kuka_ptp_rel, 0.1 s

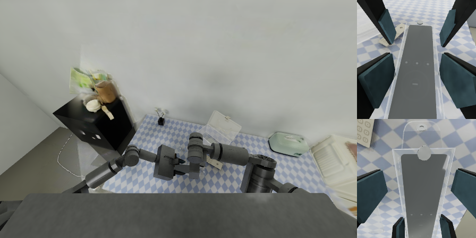R joints 142 -106 12 73 49 -101 -2, 323 -81 103, -2 -5 -100, -99 11 1, 81. L joints -101 -93 146 -93 -40 59 41, 326 -17 108, -3 -80 -60, -100 4 0, 54. Torso joints 12. Base. Camera 72 -3 764, 68 0 -73, 0 -100 -1

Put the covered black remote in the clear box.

R: GRIP(81.4)
L: PTP_REL {A1 0.00, A2 0.00, A3 -0.08, A4 -0.02, A5 0.05, A6 0.07, A7 0.00}
L: GRIP(44.2)
